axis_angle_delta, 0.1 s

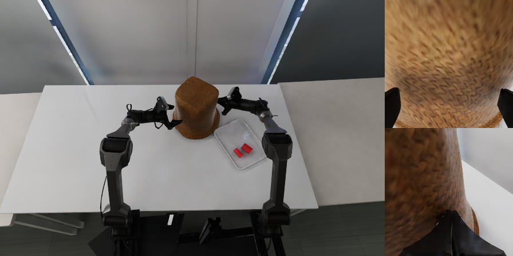R 574 -119 131, 44 83 -34, 88 -48 -6, 0. L 492 94 123, 38 -81 -45, -90 -43 1, 96. Camera -141 32 1073, 50 -2 -86, -1 -100 1

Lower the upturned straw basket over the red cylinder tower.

right position: 0.1 -0.1 -0.2; rotation: -0.79 -0.43 -0.43 0.8
left position: 0.0 -0.2 0.1; rotation: 0.86 -0.50 0.03 1.1; gripper: 9.6
